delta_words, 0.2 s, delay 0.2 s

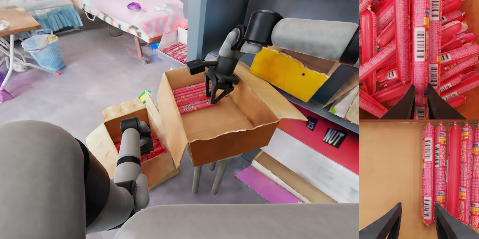R 101 361 444, -26 95 -15, -24 9 97, 39. L -164 693 453, 2 98 21, 98 -5 18, 13. Base. Camera 864, 0 72 69, 100 0 0

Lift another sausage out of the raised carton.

R left 1 up 2 away 1 tipaway 0 open 1 L left 1 up 1 away 2 tipaway 0 close 13 B500500500
